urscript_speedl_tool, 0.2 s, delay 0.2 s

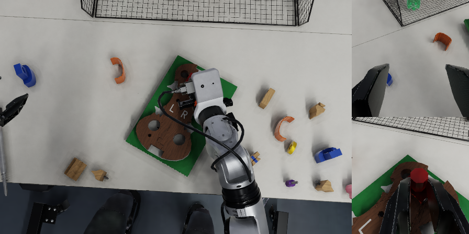R 42 742 252, -24 50 83, 96 1 27, 16. L -304 651 205, 45 50 73, 85 1 -53, 59. Camera 823, 0 97 23, 100 0 0

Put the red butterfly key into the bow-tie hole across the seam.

speedl(in_tool([-0.012, 0.001, 0.006, 0.00, 0.00, 0.00]), a=5) # right
rq_move(255) # right
speedl(in_tool([0.000, 0.000, 0.000, 0.00, 0.00, 0.00]), a=5) # left
rq_move(68) # left
